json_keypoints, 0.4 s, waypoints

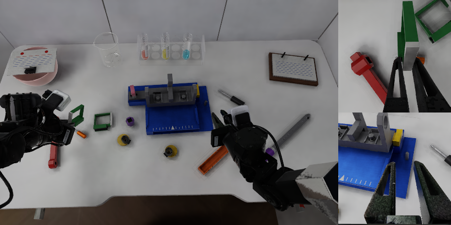R 359 -124 112, 90 26 -35, 28 -96 0, 20. L 353 302 73, 57 -22 -79, -45 -89 -8, 10. Camera 68 17 696, 46 -1 -89, -1 -100 0
{"right": {"points": [250.7, -155.7, 153.6, 353.3, -105.1, 112.2, 364.4, -143.4, 112.1]}, "left": {"points": [284.8, 327.9, 167.5, 346.8, 288.7, 71.4, 360.1, 315.2, 73.8]}}

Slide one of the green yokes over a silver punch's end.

{"right": {"points": [250.5, -155.5, 153.7, 353.1, -104.8, 112.2, 364.2, -143.2, 112.1]}, "left": {"points": [251.6, 126.5, 178.4, 348.5, 117.6, 107.5, 351.2, 137.0, 111.6]}}
